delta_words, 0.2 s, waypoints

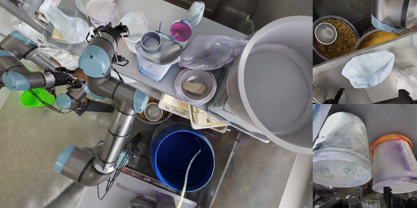R -176 527 389, -1 59 81, -100 0 -1, 42. L -468 771 235, 31 89 34, -71 -2 71, 88. Camera 1187, 0 100 9, 100 0 0

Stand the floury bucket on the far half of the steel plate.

R right 2 down 15 away 17 close 1
